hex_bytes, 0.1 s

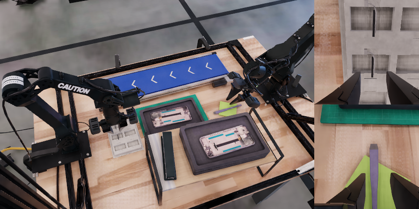R 312 822 635, -56 81 -18, -32 -1 95, 22. L -164 841 499, 0 100 0, 95 0 31, 23. Camera 894, 0 80 60, 100 0 0

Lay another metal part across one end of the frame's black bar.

8017FD7F6800800800B60800800800800800800B60
